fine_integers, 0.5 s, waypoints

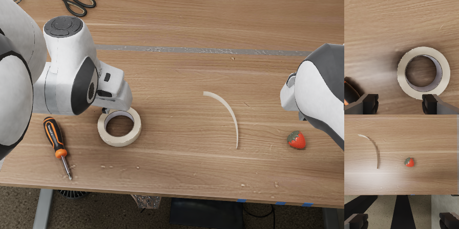R 330 -251 311, -1 -1 -100, 0 -100 1, 78. L 443 236 114, 0 0 -100, -14 -99 0, 49. Camera -7 19 869, 50 2 -86, 5 -100 0
32980,-25107,31052,31314,-55,-131,7800,44319,23580,11440,31324,-2278,46,4859

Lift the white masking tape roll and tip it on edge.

32979,-25107,31052,31314,-55,-131,7800,45317,23551,9471,31279,-2726,-80,4814
